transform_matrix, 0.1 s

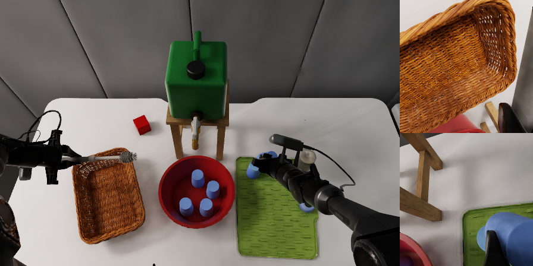R 391 -191 133, 67 18 -72, -7 -95 -30, 37. L 354 366 168, 33 -38 -86, 94 7 33, 14. Camera -6 -23 896, 54 4 -84, 5 -100 -2
right matrix: 0.738 -0.072 0.672 0.391 -0.253 -0.951 0.177 -0.191 0.626 -0.300 -0.720 0.133; gripper: 0.037
left matrix: 0.070 0.940 0.333 0.354 0.921 0.067 -0.383 0.366 -0.383 0.333 -0.862 0.168; gripper: 0.014

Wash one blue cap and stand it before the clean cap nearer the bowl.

right matrix: 0.833 -0.023 0.553 0.363 -0.152 -0.970 0.189 -0.185 0.532 -0.242 -0.811 0.118; gripper: 0.000
left gripper: 0.000
